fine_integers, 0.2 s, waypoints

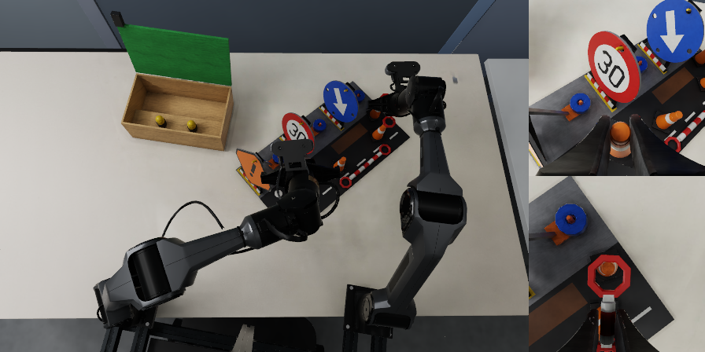R 518 -348 118, 33 1 -94, 5 -100 1, 10. L 320 -97 223, 71 -10 -70, 6 -98 20, 15. Camera 43 -14 970, 30 0 -95, 4 -100 1
51847,-34832,11845,-30924,-796,-5326,998,31989,-9745,22250,27486,1927,11370,1499

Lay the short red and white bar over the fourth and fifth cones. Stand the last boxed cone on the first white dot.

52259,-34807,10449,-30810,-1056,-5534,0,30156,-10196,19680,27746,2535,11713,0
